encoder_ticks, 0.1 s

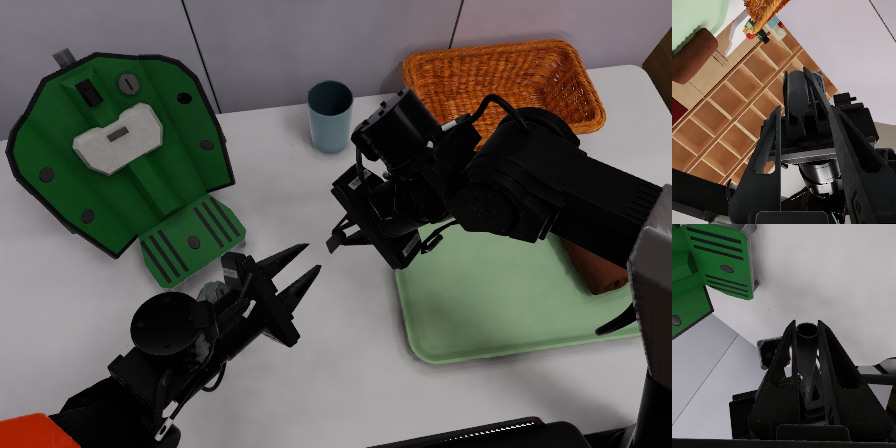R joints 43 117 -109 49 16 96, 298 4 162, 16 52 -84, -73 -51 -46, 12. L joints -41 94 -23 -61 -8 -134, 270 46 169, 59 -78 -20, 66 33 67, 29. Camera 69 47 674, 43 -7 -90, -16 -99 0
2533,3380,811,2609,2234,3140,12,1584,3112,1784,1355,1952,521,29

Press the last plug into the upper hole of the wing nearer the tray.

2533,3380,811,2608,2234,3140,0,1580,3111,1783,1353,1956,520,29
